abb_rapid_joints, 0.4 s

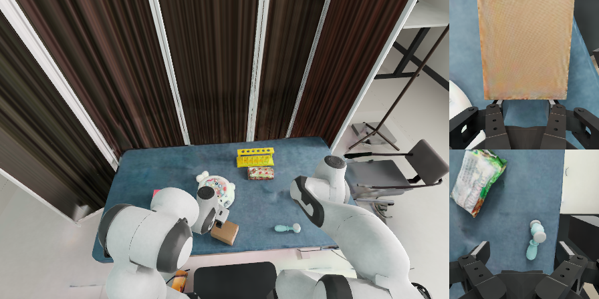R joints -13 -28 -5 -158 -3 130 28, 345 -360 219, 0 0 -100, -100 -2 0, 85. L joints -25 5 1 -158 -1 163 49, 352 92 47, -1 0 -100, -89 46 1, 45. Camera -84 22 1152, 64 -1 -76, -6 -100 -3
T_ROB_R: MoveAbsJ [-13.2,-28.2,-4.7,-157.7,-2.8,129.7,28.4], vmax, fine, tool0;
T_ROB_R: g_MoveTo 84.9;
T_ROB_L: MoveAbsJ [-24.8,4.8,0.7,-158.2,-0.7,162.8,48.8], vmax, fine, tool0;
T_ROB_L: g_MoveTo 44.8;

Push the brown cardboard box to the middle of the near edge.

T_ROB_R: g_MoveTo 85.0;
T_ROB_L: MoveAbsJ [-25.8,4.6,0.0,-158.4,-0.3,162.8,46.6], vmax, fine, tool0;
T_ROB_L: g_MoveTo 45.3;
